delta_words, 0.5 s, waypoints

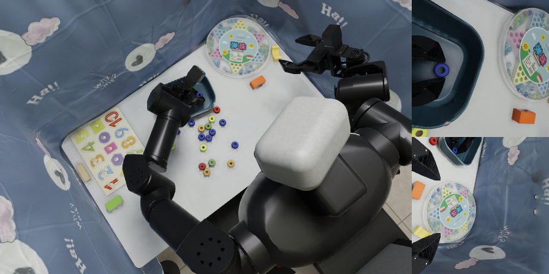R 278 910 531, -62 57 54, 64 -4 77, 92. L -29 1136 452, 37 85 37, 70 0 -72, 27. Camera 1157, 0 97 23, 100 0 0

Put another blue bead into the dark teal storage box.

L right 1 up 3 away 1 cw 1 open 15
